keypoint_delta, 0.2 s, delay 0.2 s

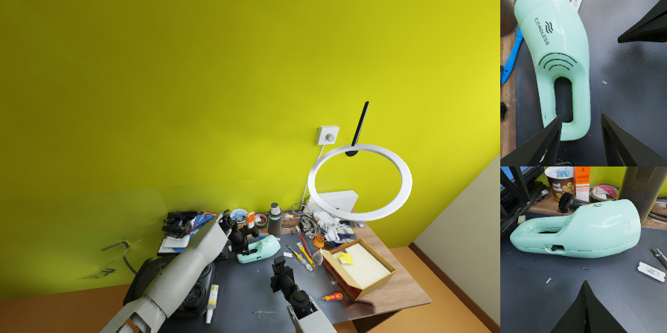R 106 810 363, -32 49 81, 93 1 36, 0. L -19 766 424, 47 88 -4, 9 -10 -99, 44. Base. Camera 870, 0 56 83, 100 0 0

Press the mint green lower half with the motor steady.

R504493489 L498485501501499495500501504 B500500500
